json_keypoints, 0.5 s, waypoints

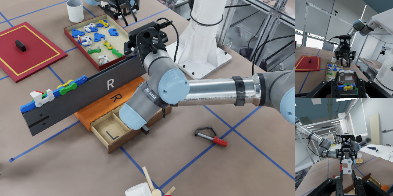R 408 -16 360, 27 93 -23, 89 -33 -31, 30. L 435 59 357, -39 -90 -19, -89 33 31, 48. Camera 936 621 904, -47 -46 -75, -75 66 7
{"right": {"points": [375.1, -128.2, 388.3, 385.3, -7.7, 368.1, 429.8, -24.5, 352.6]}, "left": {"points": [482.5, 166.5, 379.6, 404.9, 69.7, 367.7, 465.3, 47.5, 346.7]}}

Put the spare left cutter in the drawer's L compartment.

{"right": {"points": [374.9, -130.3, 389.7, 385.3, -9.9, 369.4, 429.7, -26.6, 354.1]}, "left": {"points": [496.3, 169.9, 359.5, 456.3, 75.3, 296.0, 481.9, 65.8, 299.9]}}
